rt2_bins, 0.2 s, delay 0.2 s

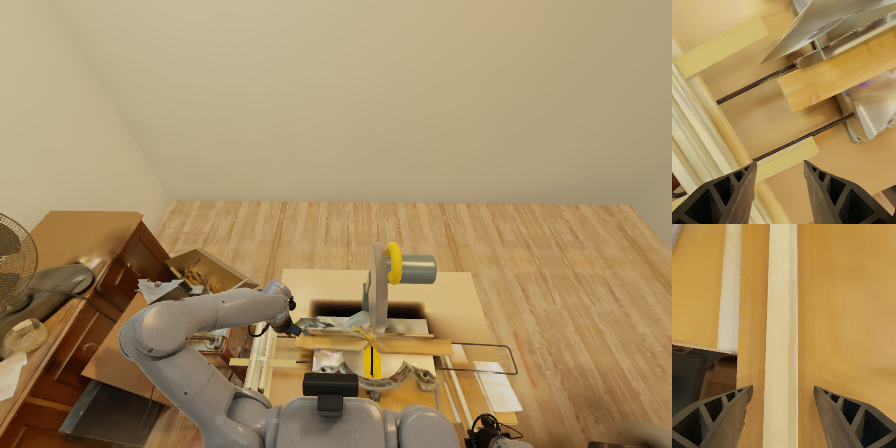R 69 -467 21, 42 7 -91, 15 -99 0, 35. L 303 183 215, 0 0 -100, -44 -90 0, 27. Camera -80 -26 1239, 66 4 -75, 3 -100 -2

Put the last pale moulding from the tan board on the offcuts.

0 127 128 128 128 127 128 255 128 128 128 128 128 128 168
